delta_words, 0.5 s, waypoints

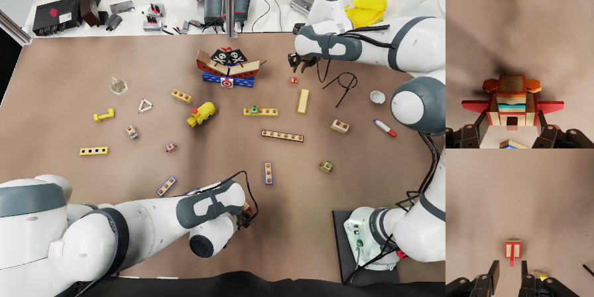R 317 851 664, 1 100 -1, 100 -1 -5, 30. L 41 912 63, 34 86 37, -71 -1 70, 63. Camera 946, -4 95 32, 100 4 0

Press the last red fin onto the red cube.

R down 36 near 2 tipaway 0 open 1 L left 1 down 2 near 2 tipnear 1 close 40
